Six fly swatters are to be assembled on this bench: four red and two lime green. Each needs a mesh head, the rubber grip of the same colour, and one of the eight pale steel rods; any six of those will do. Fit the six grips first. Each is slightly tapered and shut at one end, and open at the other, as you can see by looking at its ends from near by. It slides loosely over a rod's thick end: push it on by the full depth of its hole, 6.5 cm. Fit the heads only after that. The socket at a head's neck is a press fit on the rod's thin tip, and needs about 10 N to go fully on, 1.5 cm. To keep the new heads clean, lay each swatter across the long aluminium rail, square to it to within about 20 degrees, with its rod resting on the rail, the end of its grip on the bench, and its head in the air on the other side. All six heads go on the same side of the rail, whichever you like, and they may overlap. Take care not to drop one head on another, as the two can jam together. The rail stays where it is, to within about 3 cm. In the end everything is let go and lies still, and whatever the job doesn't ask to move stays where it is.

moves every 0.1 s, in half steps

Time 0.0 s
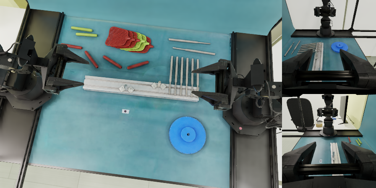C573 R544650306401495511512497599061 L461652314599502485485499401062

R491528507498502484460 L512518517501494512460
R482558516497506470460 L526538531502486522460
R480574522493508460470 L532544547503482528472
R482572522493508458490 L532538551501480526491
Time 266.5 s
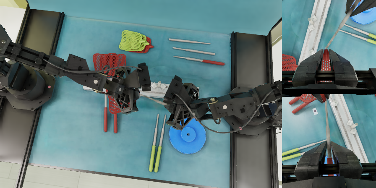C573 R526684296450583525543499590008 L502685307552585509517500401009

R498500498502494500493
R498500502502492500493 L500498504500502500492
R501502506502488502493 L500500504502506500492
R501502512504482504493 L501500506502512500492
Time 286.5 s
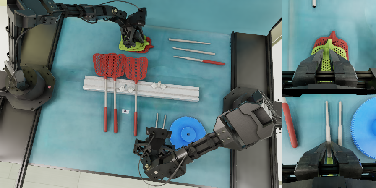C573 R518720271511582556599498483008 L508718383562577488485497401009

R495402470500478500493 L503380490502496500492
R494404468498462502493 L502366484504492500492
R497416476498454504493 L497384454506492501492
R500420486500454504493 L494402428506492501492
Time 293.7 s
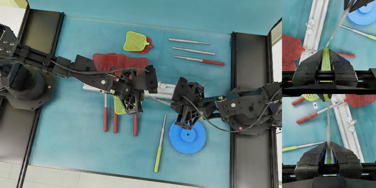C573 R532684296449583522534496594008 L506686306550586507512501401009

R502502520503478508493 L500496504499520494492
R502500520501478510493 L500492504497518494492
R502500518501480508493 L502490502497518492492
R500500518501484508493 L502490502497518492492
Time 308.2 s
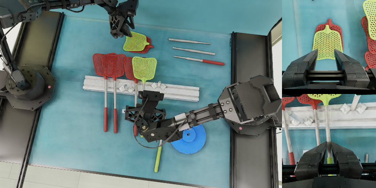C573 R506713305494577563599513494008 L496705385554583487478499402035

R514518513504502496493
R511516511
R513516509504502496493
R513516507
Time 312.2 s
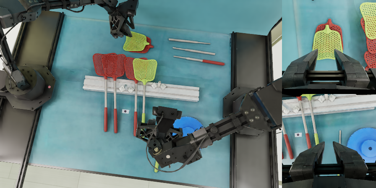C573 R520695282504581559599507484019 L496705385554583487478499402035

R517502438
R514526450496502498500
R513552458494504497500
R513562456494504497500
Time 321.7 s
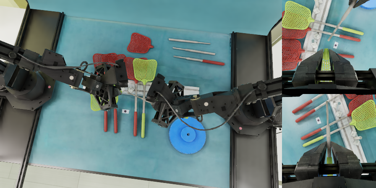C573 R515684298450583525542498591008 L485684309550586509518500402009

R496500500 L510500501
R494500499 L510500501
R494500499 L510500501
R494502499 L508500501
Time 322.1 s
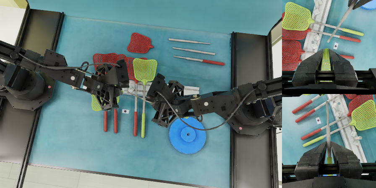C573 R515684298450583525542498591008 L486684309551586509517500402009

R492502499 L508498499
R492502499 L506500499
R492500499
R492500499
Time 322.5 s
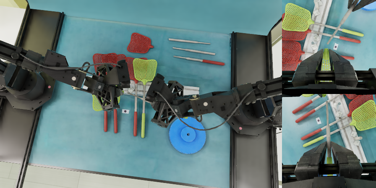C573 R514684298450583525542498591008 L487684309551586509517501402009

R494500501
hold
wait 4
R500496496496504502493
R497490494492510503493
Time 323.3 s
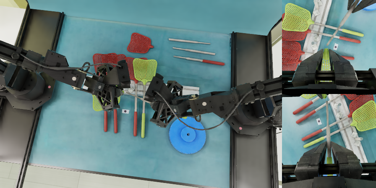C573 R513684298450583524543500590008 L487684309551586509517501402009

R495492494494510503493
R498496496496504502493
hold
hold
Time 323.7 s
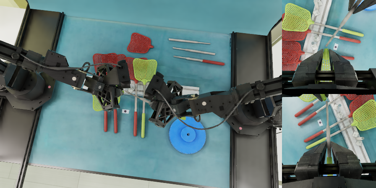C573 R513683298450583524546502589008 L487684309551586509517501402009

hold
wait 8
R500500500500504500493
R498502498498506500493
R496500498
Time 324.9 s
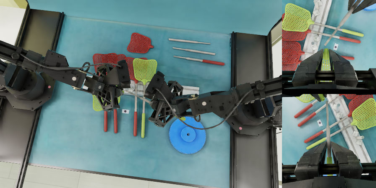C573 R513683298450583524548503588008 L487684309551586509517501402009

R496500498
R496500496
R496498496
R496498496
R496498496
R496496498504494500493
R496496498508488497493
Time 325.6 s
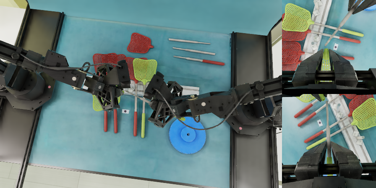C573 R513683298450583525547502588008 L487684309551586509517501402009

R498498498510484497493
R498498498510484497493
R498498498506490497493
R498500498502494500493
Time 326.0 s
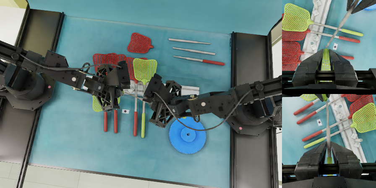C573 R512683298450583525542498591008 L487684309551586509517501401009

R498500502502492500493 L500500504500502498492
R499500506502488502493 L500498504500506498492
R501502510500484502493 L500500504500514498492
R504502516500480504493 L501498508500518496492
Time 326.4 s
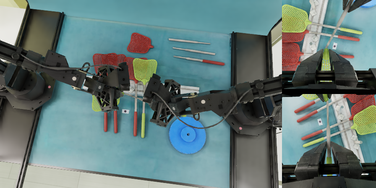C573 R512684299449583522535497594008 L487685308551586506510501401009

R504502520501480506493 L501494510499520494492
R502498520499480508493 L501490510499520492492
R502498518499482508493 L501494508499518494492
R502498518497484508493 L503492508497516492492
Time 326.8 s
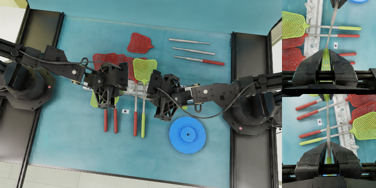C573 R513685302445582515524498597008 L487685309552585499497501400009

R501500512497488506493 L503492506497512494492
R499496512497490506493 L503492506497510494492
R500498514497490506493 L503492506497512494492
R499496512497494506493 L503490506497510494492
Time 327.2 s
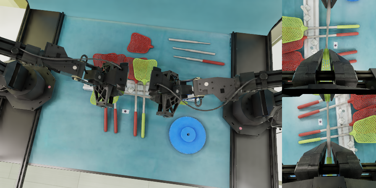C573 R513685304443582510517500599008 L487686309553585494488501401009

R499498510495498507493 L501492506497506494492
R498496504496500504493 L500492504497502494492
R500496504 L500492504
R500496502 L500494502
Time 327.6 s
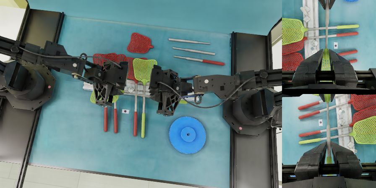C573 R513685304442581508516501599008 L487685309554584493486500401009

R500496502 L500492502
L500496502
hold
hold
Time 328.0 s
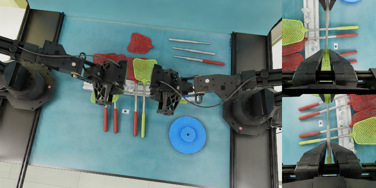C573 R513685305441580508517502599008 L487684310555583492487500401009

hold
hold
R494500503 L506500499
R488496503 L512500499
R488494501 L512500499
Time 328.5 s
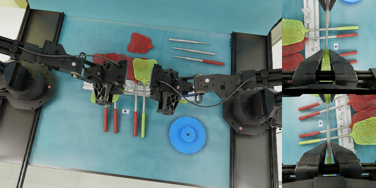C573 R513685305441580508516502599008 L488684310555583492487500401009

R482494502 L516500498
R478490502 L522498496
R476486503 L524496495
R474482503 L526492495
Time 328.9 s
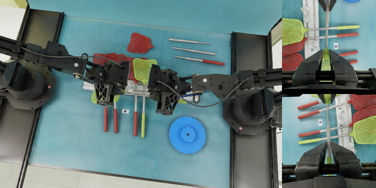C573 R512686305443582508517502599008 L488686310553584493487500401009

R470480503501500506493 L528490495
R472478503501500508493 L526486495
R474478505501500508493 L524486495
R476478505501500508493 L522484496
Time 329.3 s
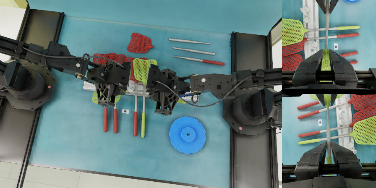C573 R512686305444582508517502599008 L489686309553585493486500401009

R476478503501500508493 L520486498
R476478503501500508493 L520486498
R478480502501500508493 L520486498
R478480502501500508493 L520486498
R478480502501500508493 L520486498
R478480502501500508493 L520486498
R478480502501500508493 L520486498
R478480502501500508493 L520486498
R478480502501500508493 L520486498
R476478503501500508493 L522486498
R474478503501500508493 L524488497
R472478503501500508493 L526486497
R470476503501500508493 L526486497
R472474503501500510493 L526482497499500494492
R472472503501500510493 L526480495499500492492
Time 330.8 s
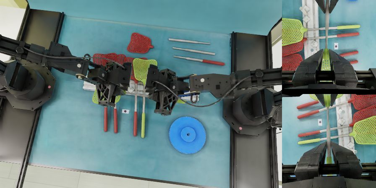C573 R512686305445583508517502599008 L489687309552585493486500401009

R472472503501500510493 L526480495499500492492
R472472503501500510493 L526480495499500492492
R472472503501500510493 L526480495499500492492
R472472503501500510493 L528480495499500492492
R472472503501500510493 L528480495499500492492
R472472503501500510493 L526480495499500492492
R472472503501500510493 L526480495499500492492
R472474503501500510493 L526478495499500492492
R482478502501500510493 L516478496499500492492
R492482501501500510493 L506478497499500492492
R492482501501500510493 L506480497499500492528
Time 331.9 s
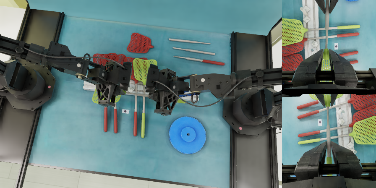C573 R511685305444582508516501599008 L489686309553585493486500401012

R490484501499500510493 L508484497499500492528
R494490501 L506492497500500496520
R498496500
R502498502
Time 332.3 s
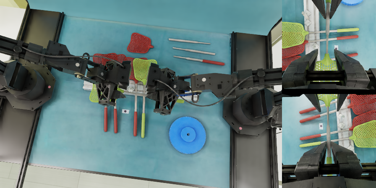C573 R510684305440580508516502599008 L490685309555583493486500401035

hold
hold
L504476516
L510452537
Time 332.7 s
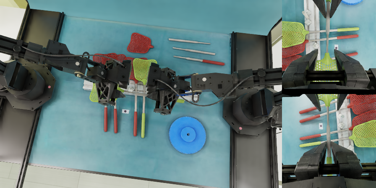C573 R510683305440580508516502599008 L490683311554584492486500401035

L515446541
R514510496500506500493 L515472557498500498500
R526518495500512500493 L513496565
R533522492500514502493 L513508577498502500500
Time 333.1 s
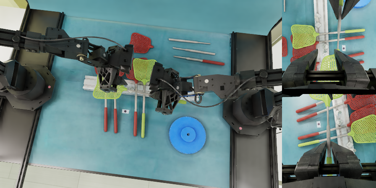C573 R514685306441580511523503597008 L492678321555583492484501401035

R525516489502516502493 L515518579
R515510490502520502493 L515526579498502502500
R511508493502522502493 L515530577496502500500
R511508493502524502493 L515530579496502500500
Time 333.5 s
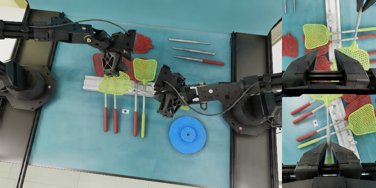C573 R517687305442579520538504592008 L494682335555583490482501402035

R511508493502524502493 L515530579
R509508493504524500493 L515528579496502502500
R509510495504524500493 L515528577
R509514495504524500493 L513528579496502500500
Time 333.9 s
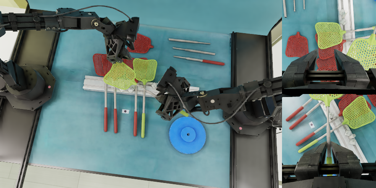C573 R519687305445578530554506584008 L496686349555583489480500402035

R509514495504524500493 L513528579
R509514495504526498493 L513528579496502500500
R509516495504526498493 L513528577
R505510493504526500493 L513528577496502500500
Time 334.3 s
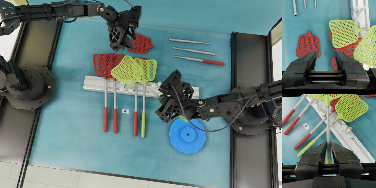C573 R522690305451578540568505573008 L498690363554583488478500402035

R502506496504526502493 L513532575496504500500
R501504494504526504493 L513536575
R503506494504526502493 L512536573
R501504494504526502493 L511550559498502500500
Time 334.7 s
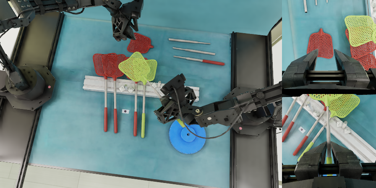C573 R524691304458577548580506560008 L500697377554583486476499403035

R501506494504528502493 L509566543498504500500
R501504494502526502493 L508568533
R503508494504530502493 L506544519
R504510496504538504493 L505518509
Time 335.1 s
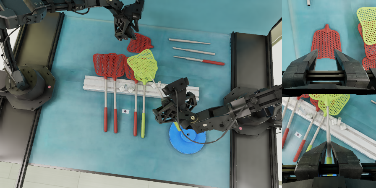C573 R525693304467576556590507542008 L500706382553583485475499403035

R506512495504542504493 L506504501
R506514495504542502493 L504500500
R506514495506542501493
R504514496506542501493
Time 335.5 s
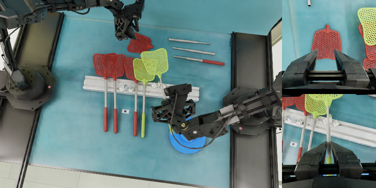C573 R527695304483575564598509516008 L501706382553583485475499403035

R503514494506542501493
R504516496506540501493
R504516498506542501493
R504516498506542501493
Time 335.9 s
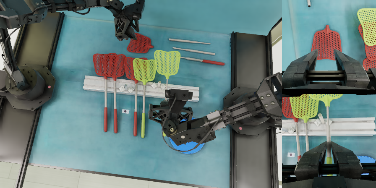C573 R529698303499573568599510491008 L501706382554583485475498403035

R502520500504542502493
R502526502504540502493
R503544506504526500493
R501554506504512500493
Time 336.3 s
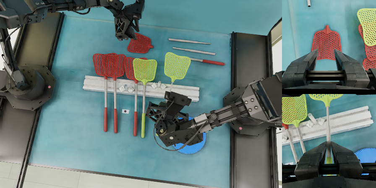C573 R529704303512573568595511471008 L501706382554583485475498403035

R498552504
R503546506
R505538507
R505524509506500497493
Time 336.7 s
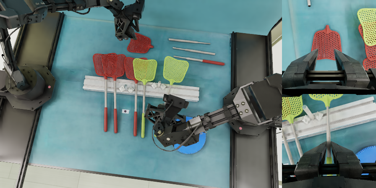C573 R529712303512573567595512470008 L501706382554583485475498403035

R505520506506500497493
R504520504
R504520502
R504520500
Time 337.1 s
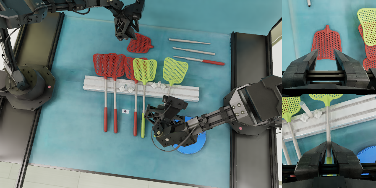C573 R529715303512573567594512470008 L501706382554583485475498403035

R504518500
R502518498
R502514498
R502508498
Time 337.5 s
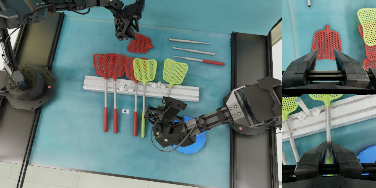C573 R529717303513573568594512469008 L501706382554583485475498403035

R502504498
hold
R502504498
R502504498
hold
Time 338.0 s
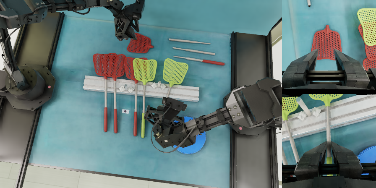C573 R529717303513572569595512470008 L501706382554583485475498403035

hold
hold
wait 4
R500502498500500498518
R500502498500500498518
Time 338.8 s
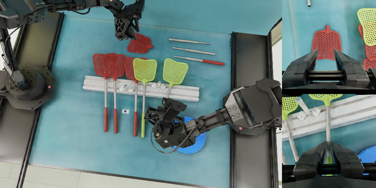C573 R529718303513571569595512470017 L501706382554583485475498403035

R500498498500500500514
R496494500
R498492500
R496494500
R496486500498500502500
R498478502498500504500
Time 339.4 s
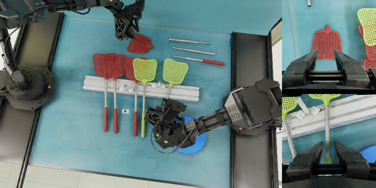C573 R529718303513571569595511470025 L501706382554583485475498403035

R498466502497500508500
R498454502495500511500
R502430504497490506493
R505406507498482500493
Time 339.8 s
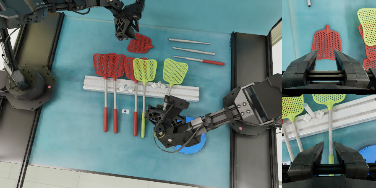C573 R528709302508574567595515473021 L501706382554583485475498403035

R512404519498470498500
R520412530498462496500
R532434547498456496500
R537452562498456496500
